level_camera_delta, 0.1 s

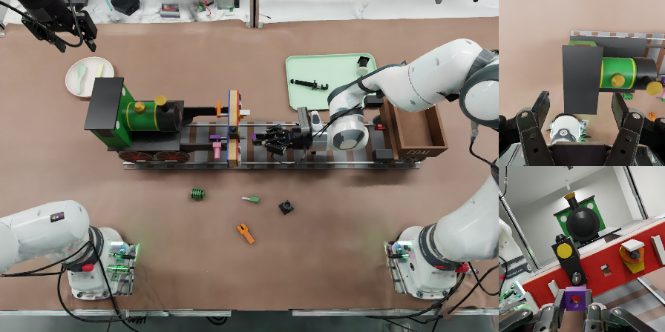R 17 896 432, -100 5 0, 2 39 92, 24. L -432 583 535, 0 100 0, 100 0 3, 70. Camera 1039, -1 94 35, 100 1 0

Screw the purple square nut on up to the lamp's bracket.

R492494502498499502477 L500500500500500500501
